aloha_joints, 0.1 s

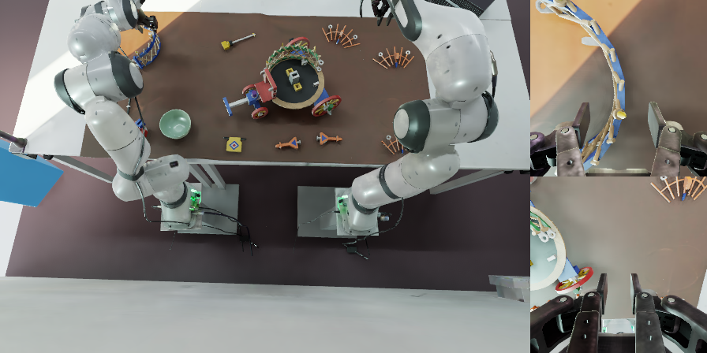R joints 13 -1 -9 -89 -3 88 5, 544 -372 376, -2 -5 -100, 1 -100 5, 26. L joints 19 25 -11 -97 -2 137 13, 714 569 118, 27 -2 -96, 3 -100 3, 59. Camera -219 11 1142, 25 1 -97, 3 -100 0
[0.334, 0.432, -0.193, -1.688, -0.030, 2.389, 0.229, 0.67, 0.231, -0.022, -0.161, -1.560, -0.057, 1.528, 0.079, 0.29]

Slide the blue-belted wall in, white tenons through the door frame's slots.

[0.330, 0.456, -0.191, -1.689, -0.027, 2.410, 0.227, 0.67, 0.231, -0.022, -0.161, -1.560, -0.057, 1.528, 0.079, 0.29]
